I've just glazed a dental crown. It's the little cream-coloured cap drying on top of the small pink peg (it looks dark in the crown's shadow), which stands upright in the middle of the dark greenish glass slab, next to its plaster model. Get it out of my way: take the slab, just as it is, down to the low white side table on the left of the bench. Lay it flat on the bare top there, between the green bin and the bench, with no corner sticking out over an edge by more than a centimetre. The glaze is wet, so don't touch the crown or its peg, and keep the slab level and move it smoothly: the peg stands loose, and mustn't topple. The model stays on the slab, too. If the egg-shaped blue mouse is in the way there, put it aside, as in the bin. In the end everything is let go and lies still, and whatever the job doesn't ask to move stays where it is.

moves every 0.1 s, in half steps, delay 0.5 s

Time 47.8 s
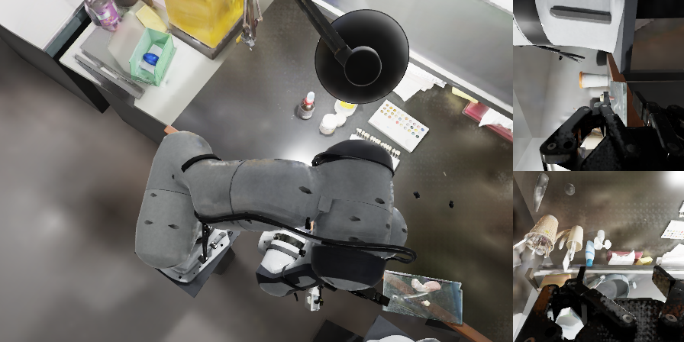C573 R651659268528588539417501556087e551615155 L593753238590500456501600500037e538635277

hold
hold
hold
hold
hold
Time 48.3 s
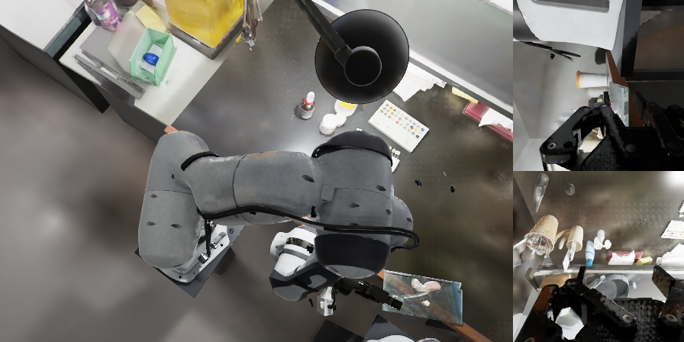C573 R651659268528588539417501556087e551615155 L594754238590500456500600500037e538635280

L500498500500498500463
L500498500500498500463
L500498500500500500466
L498500501500500500476
L498500501500500500485
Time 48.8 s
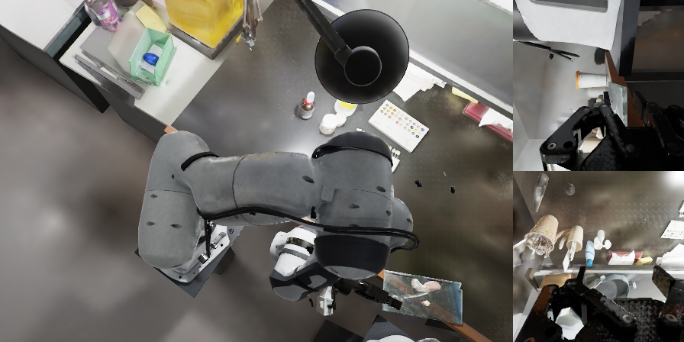C573 R651659268528588539417501556087e551615155 L594754238590500456500600500037e538635280

L499500498500500500494
L500500500500500500494
L500500500500500500494
hold
hold
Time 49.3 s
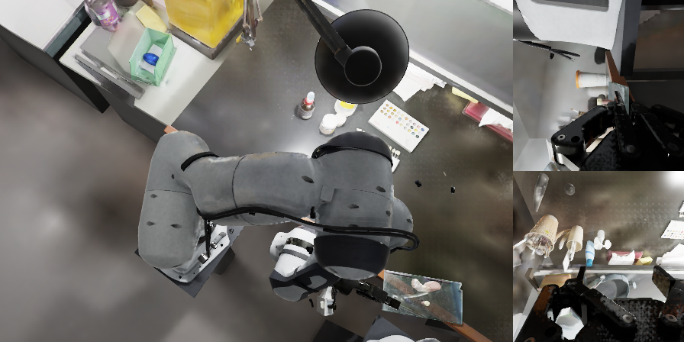C573 R651659268528588539417501556087e551615155 L594754238590500456500600500007e538635280

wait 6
L496500498500502500494
L495498496500504500494
L489494496500508500494e501496539
L485488496500510500494e500490550
L485476503500512500494
L485468503502512499494
L485462496502512499494e481462519
L487460502499510498494e479462525
L492454516499506498494
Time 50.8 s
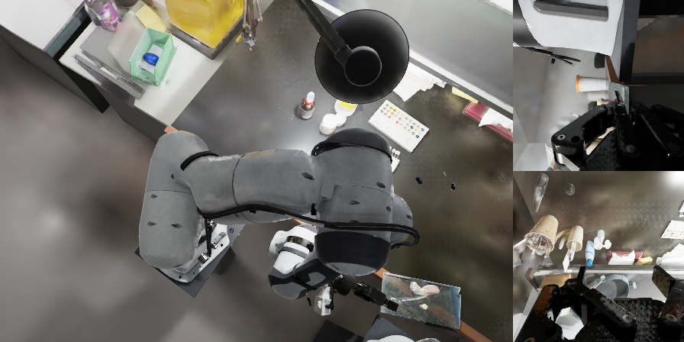C573 R651659268528588539417501556087e551615155 L591754237587501451499600500007e538634283

L491448519499504498494
L488446507
L492446509
L494452512
L497454512
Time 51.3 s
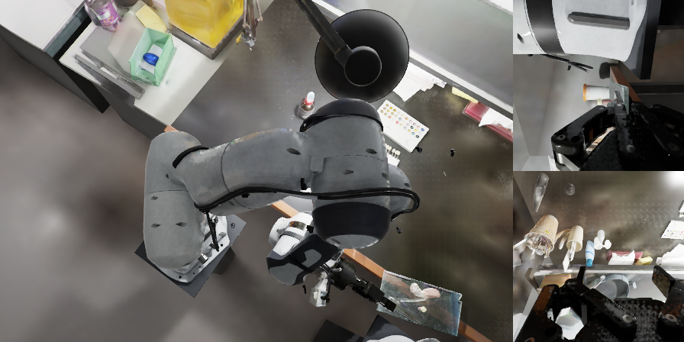C573 R651659268528588539417501556087e551615155 L588745239583500444500600501007e533626290

L498466507e471468511
L498476504e479480513
L501488502
L500492500
L500496497
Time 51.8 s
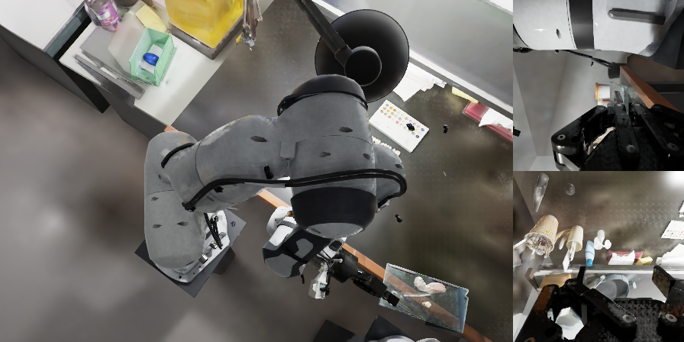C573 R651659268528588539417501556087e551615155 L586733241582500443500600501007e526615292

L502496499
L503496500
L503496500
L503496500
hold
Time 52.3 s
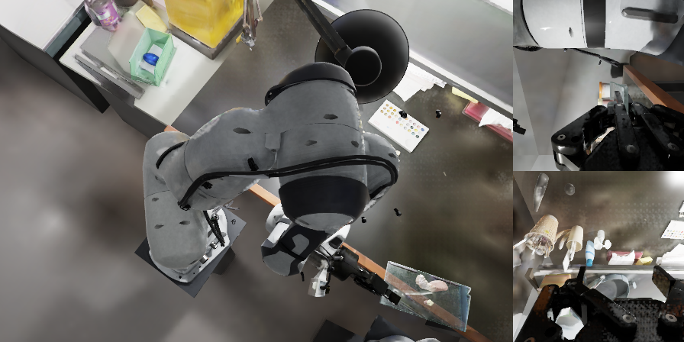C573 R651659268528588539417501556087e551615155 L585730242582500443500600500007e522611294

hold
hold
hold
hold
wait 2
L501496502
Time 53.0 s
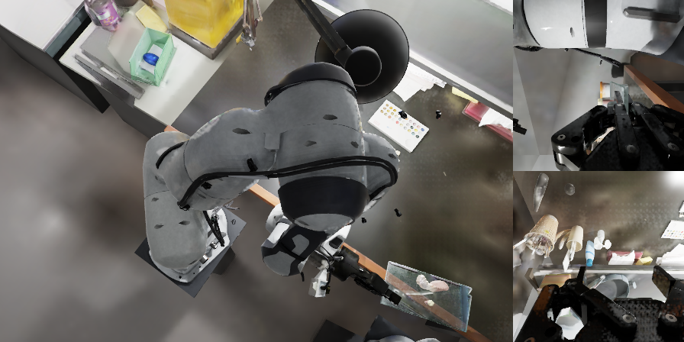C573 R651659268528588539417501556087e551615155 L586729242582500443500600500007e521610294

L502492503500502500494
L503482508500504500494
L503478510500506500494
L505466516500508500494
L507462520501508502494
L507456530501508502494
L504454532500508500494
L496456542500510500494
L494456552500510500494
L486456562503508500494
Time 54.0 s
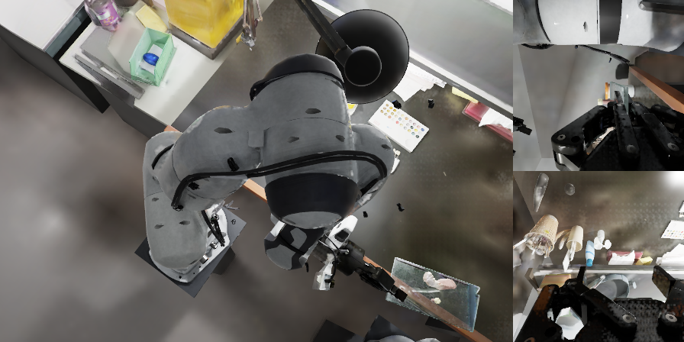C573 R651659268528588539417501556087e551615155 L588722245579499439501600500007e515605294

L481458566502508499494
L475470563500506500494
L473478565500506500494
L477488547
L474488546
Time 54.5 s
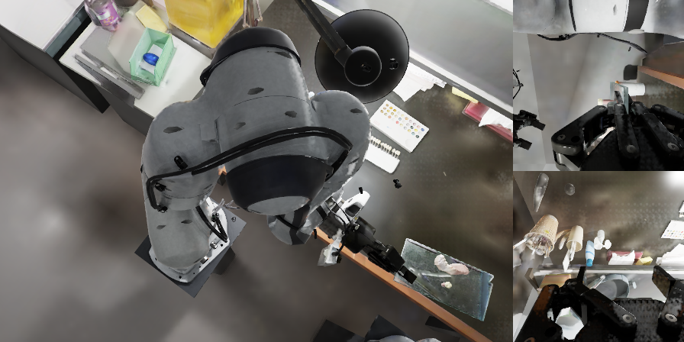C573 R651659268528588539417501556087e551615155 L588710257575499434501600500007e502597297

L471492551
L468492558
L467492559
L467494557
L465496558
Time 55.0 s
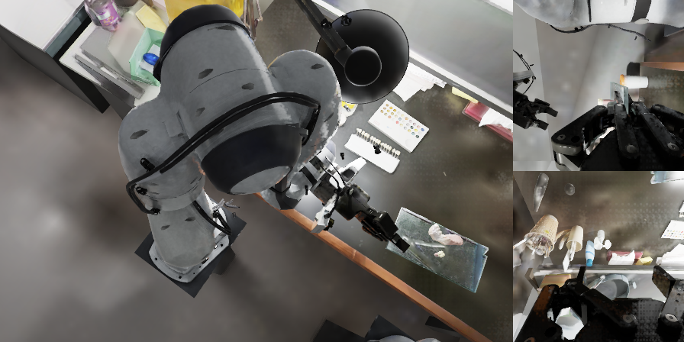C573 R651659268528588539417501556087e551615155 L582704271572500431501600501007e493593301

L465494560
L465494558
L467496557
L464496556
L463498557500498500494
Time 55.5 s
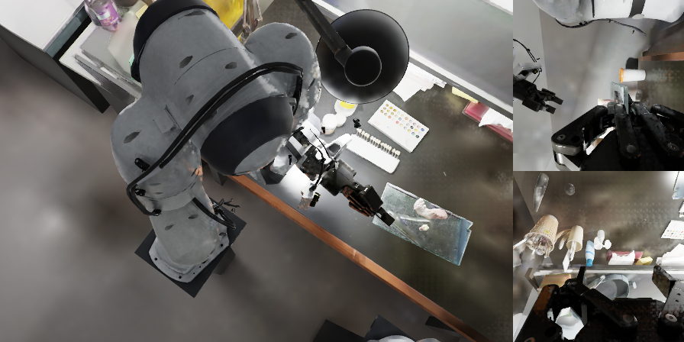C573 R651659268528588539417501556087e551615155 L574702286572499431501600501007e489592305

L464498556
L458498554499498498494
L456498552500498500494
L459500552
L457496549500496500494
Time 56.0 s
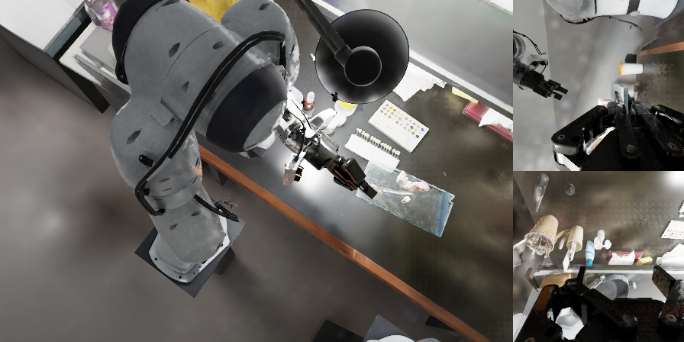C573 R651659268528588539417501556087e551615155 L566701301573500432501600501007e485592310

L454496549499494498494
L451500548499492498494
L449500545500494500494
L450502544500494500494
L450500544500492500494
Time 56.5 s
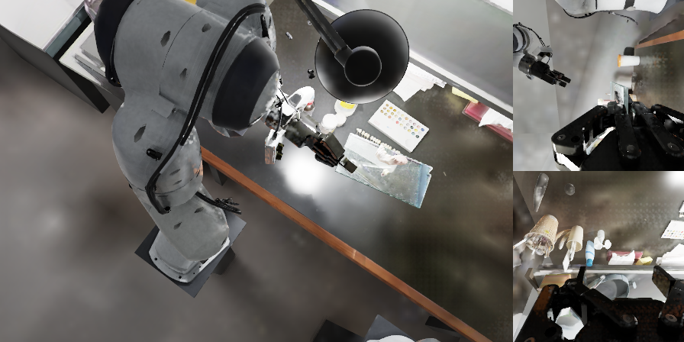C573 R651659268528588539417501556087e551615155 L556700314575500434501600501007e482593314

L446500542500492500494
L445500540500492500494
L445500540499490498494
L444502542500490497494
L444502542502490499494
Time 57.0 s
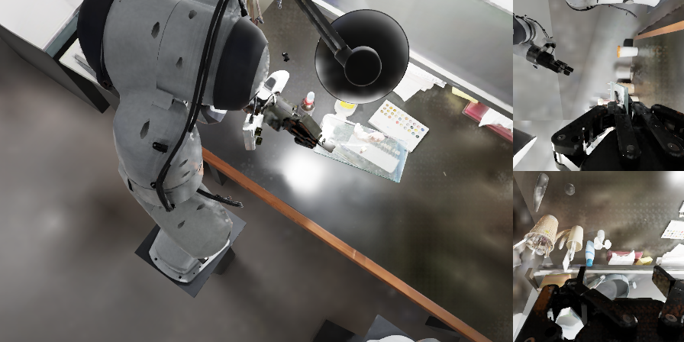C573 R651659268528588539417501556087e551615155 L543700326580499440501600500007e478593317

L447500539500492500494
L444500539500490500494
L442504540500490500494
L444504539500490500494
L442504535500490500494
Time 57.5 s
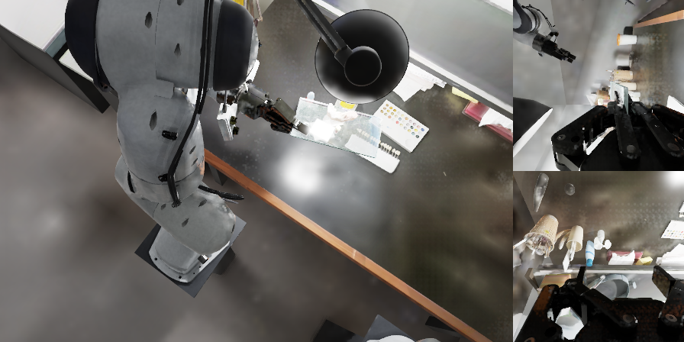C573 R651659268528588539417501556087e551615155 L530700337585499448502600501007e474594321

L442506535500488500494
L445506533500488500494
L444508532500488497494
L442512533502486499494
L443514530500486500494
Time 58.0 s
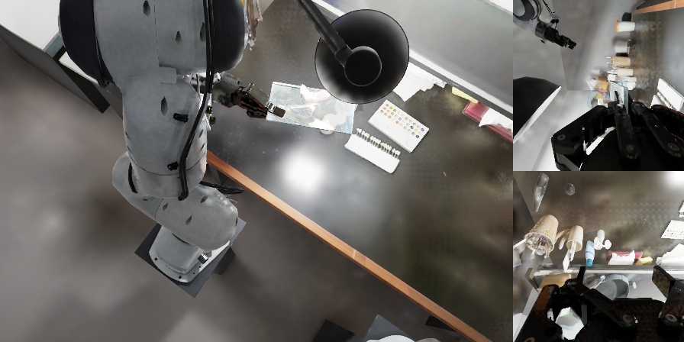C573 R651659268528588539417501556087e551615155 L516700347590500457501600501007e472596326

L440514527500484500494
L440516527499484498494
L442518525499484498494
L442518525502484499494
L442520525502482499494
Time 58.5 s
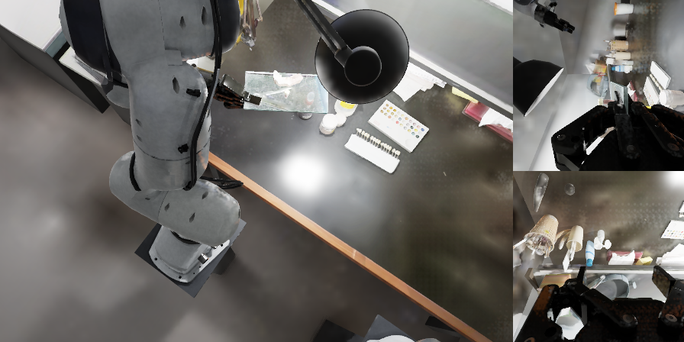C573 R651659268528588539417501556087e551615155 L501702357595500470501600501007e469600333

L441520524499480498494
L440522519499480498494
L442524523500480500494
L443524520502480499494
L440526519502480499494
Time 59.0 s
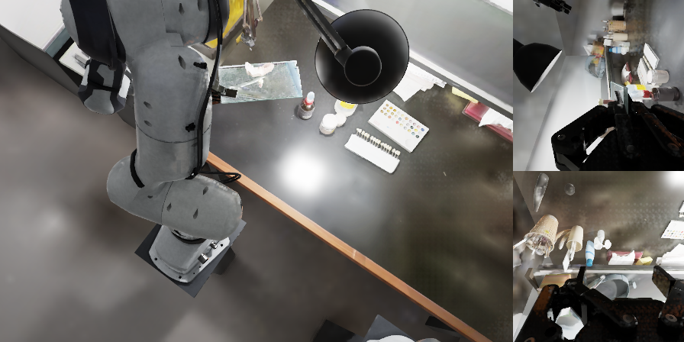C573 R651659268528588539417501556087e551615155 L487707364599500485501600502007e465606341

L438526521500480500494
L442524523500480500494
L440524519502480499494
L440528519502480499494e467542527
L444528519500482497494e469542525
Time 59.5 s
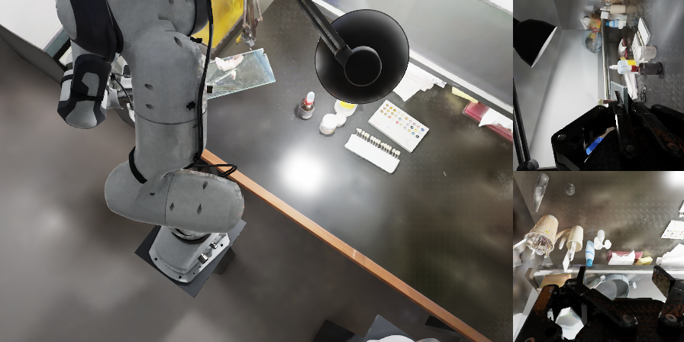C573 R651659268528588539417501556087e551615155 L472712369600499504501600502007e458613349

L446530518500482497494
L444534519500480500494
L449532515500482500494
L452538513499484498494
L453546514500484497494
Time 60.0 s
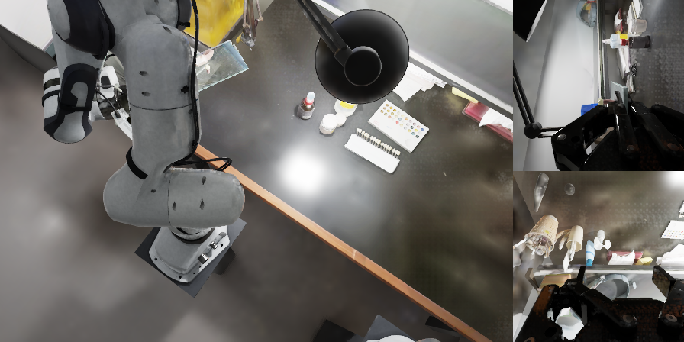C573 R651659268528588539417501556087e551615155 L456719375597499523500600502007e449621354

L458542511502484499494
L460544507502486499494
L460548510500486500494
L466550510499488498494
L469556505500488497494
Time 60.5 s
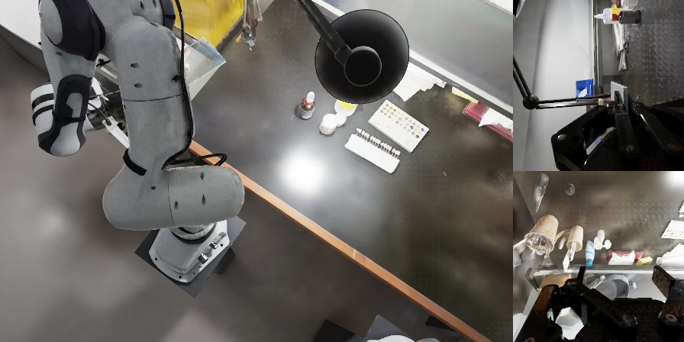C573 R651659268528588539417501556087e551615155 L444728380592500538500600502007e441631357

L471558504502488499494
L472556503500490500494
L476560501500492500494
L477562502500492500494
L478566501502490499494
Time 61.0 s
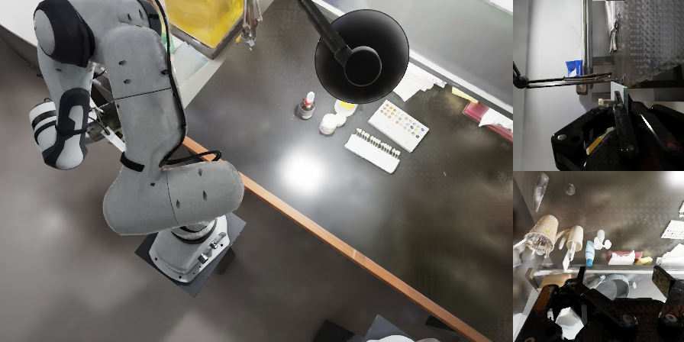C573 R651659268528588539417501556087e551615155 L434740382587499549500600502007e432642359

L479568498502490499494
L476566498502492499494e476564495
L482554499500494500494e485554496
L484554499500492497494
L484550499500492500494
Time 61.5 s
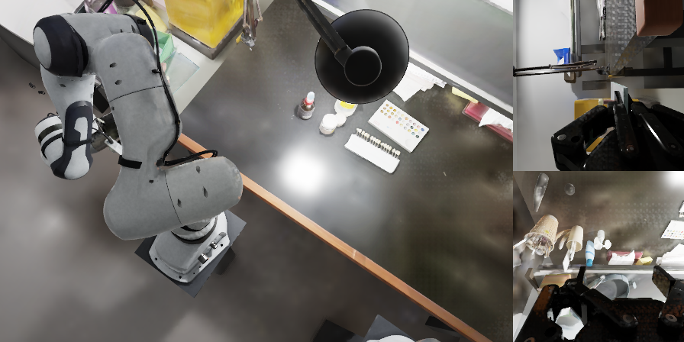C573 R651659268528588539417501556087e551615155 L428756383582499557499600502007e426654360

L483544497500494500494
L488536497502496499494
L490530500502496499494
L492530499499496498494
L493522498
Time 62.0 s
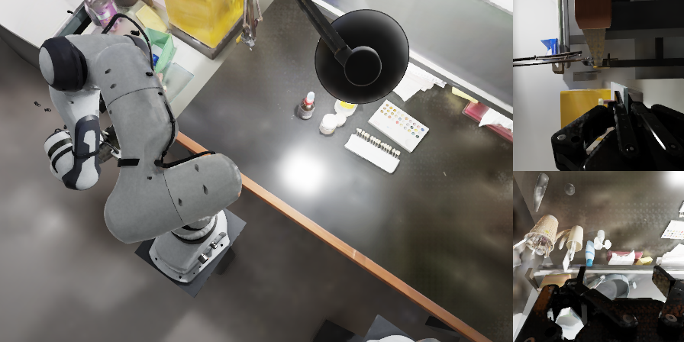C573 R651659268528588539417501556087e551615155 L424770383578500562499600502007e421667359

L494518499500496500494
L494518499
L495520496
L495518496e478510484
L495512496e478502484
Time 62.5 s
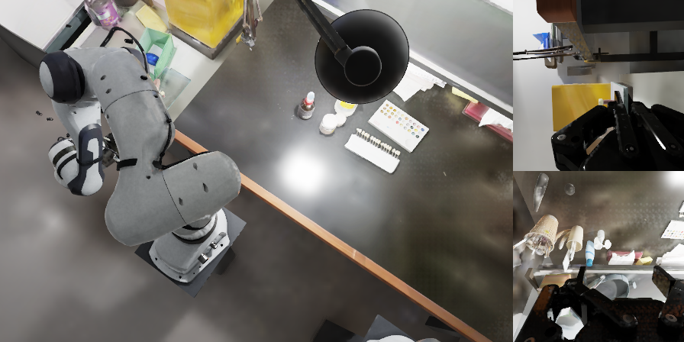C573 R651659268528588539417501556087e551615155 L421777383577499564499600502007e418674356

L496510495500496497494
L496508495
L500508497
L502508499
L500504497
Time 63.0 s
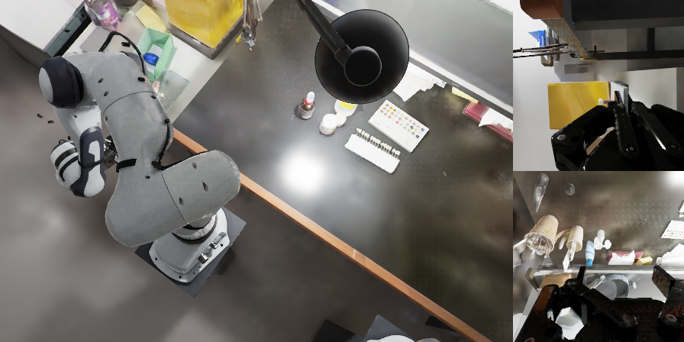C573 R651659268528588539417501556087e551615155 L420780384576500565499600502007e417676355

L500504497
L500504497
L500504497
L500504497
hold
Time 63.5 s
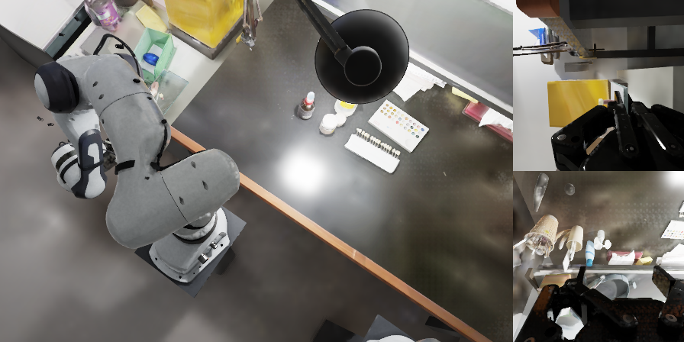C573 R651659268528588539417501556087e551615155 L420781384575499566500600502007e415676354

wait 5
L499502498
L499508498
L500514500
L500516500
L500516500e486504488
L498512501e483498487
L497510500
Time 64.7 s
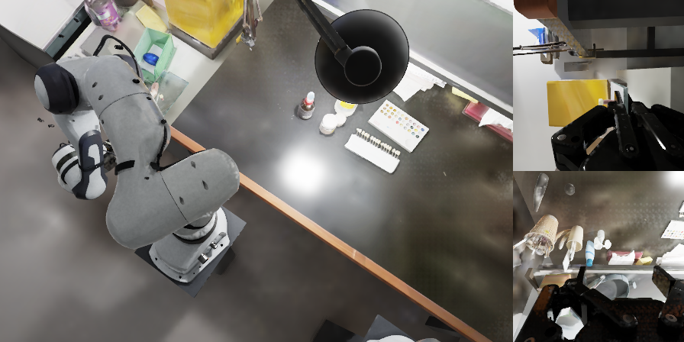C573 R651659268528588539417501556087e551615155 L420782383575499566500600502007e414677353

L497508500
L503510500
L503514500
L498514501
L498512501e486500488
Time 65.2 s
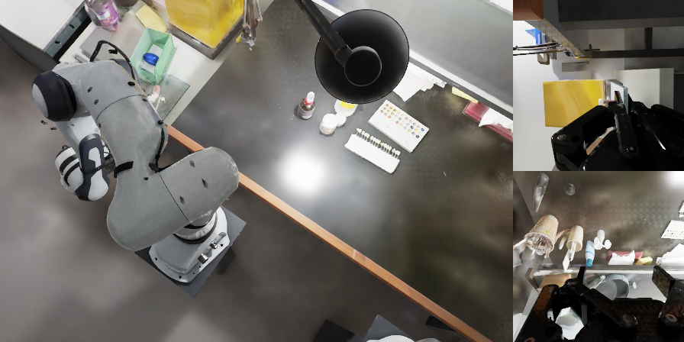C573 R651659268528588539417501556087e551615155 L419786383574499567500600502007e412680351

L498512501e484500485
L498512501
L497510500
L503512500
L503514500
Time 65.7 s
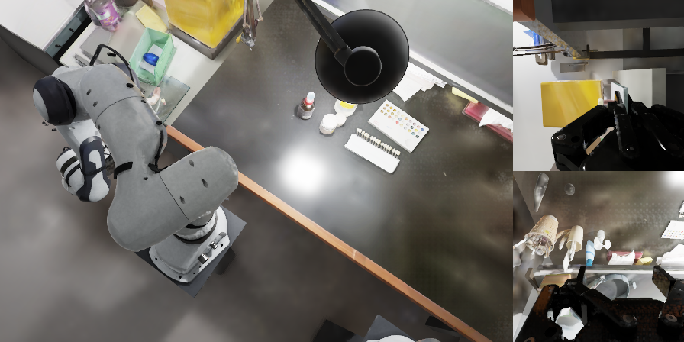C573 R651659268528588539417501556087e551615155 L420789383575499566500600502007e411682350

L498512501e488500487
L498512501e484500485
L497512500
L497510500
L504514502
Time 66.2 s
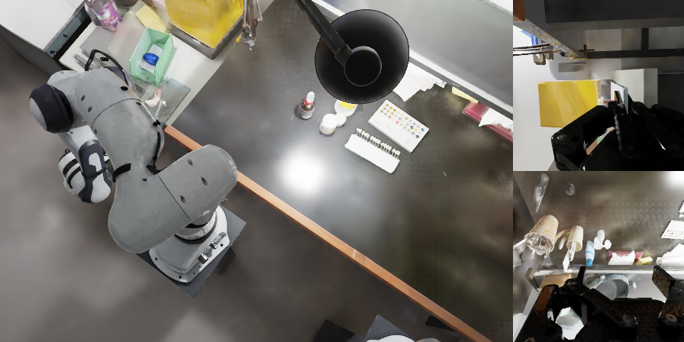C573 R651659268528588539417501556087e551615155 L420792383575499566500600502007e409684347

L502514503
L498512501e489502488
L498510501e485500483
L497510500
L499508498
